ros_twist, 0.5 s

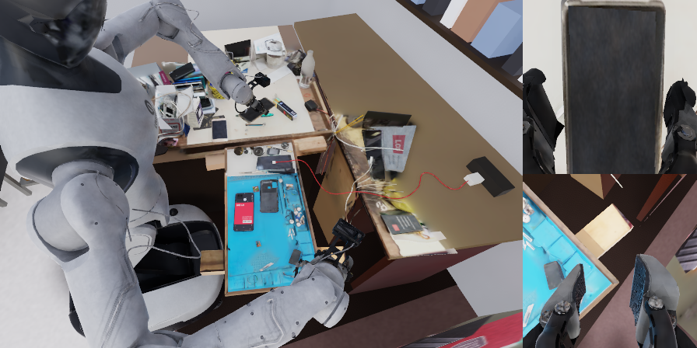R 510 -375 189, 55 38 -74, 58 -82 0, 40. L 506 385 86, 50 34 -80, 49 -87 -6, 88. Camera 244 -528 927, 16 54 -83, 96 -28 0

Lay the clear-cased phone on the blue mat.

right_twist: {linear: {x: 0.000, y: 0.000, z: 0.000}, angular: {x: 0.00, y: 0.00, z: 0.00}}
right_gripper: {position: 0.040}
left_twist: {linear: {x: -0.053, y: -0.263, z: 0.001}, angular: {x: 0.02, y: -0.01, z: -1.02}}
left_gripper: {position: 0.066}
